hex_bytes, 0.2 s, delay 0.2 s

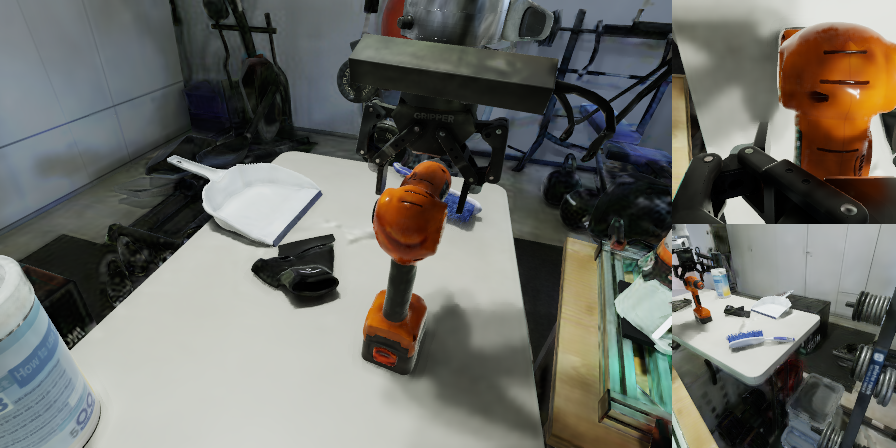R 102 216 374, 0 100 0, -92 -1 39, 87. Camera 437, 2 55 83, 100 -4 0

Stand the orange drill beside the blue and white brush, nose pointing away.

7EE7FE7F280B81A81D83C
